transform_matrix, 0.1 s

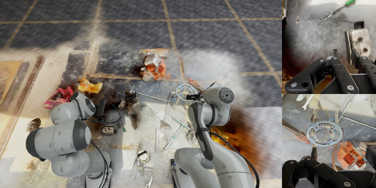R 353 -357 408, 50 1 -86, 0 100 1, 88. L 359 282 117, -4 -37 -93, -99 11 0, 28. Camera -160 22 1253, 55 -3 -84, -4 -100 1
right matrix: -0.864 0.004 0.503 0.353 0.009 1.000 0.008 -0.357 -0.503 0.011 -0.864 0.408; gripper: 0.088
left matrix: -0.098 -0.994 -0.043 0.359 -0.922 0.107 -0.373 0.282 0.375 0.003 -0.927 0.117; gripper: 0.028

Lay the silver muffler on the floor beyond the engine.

left matrix: -0.035 -0.999 -0.017 0.312 -0.930 0.038 -0.365 0.291 0.366 0.003 -0.931 0.101; gripper: 0.069
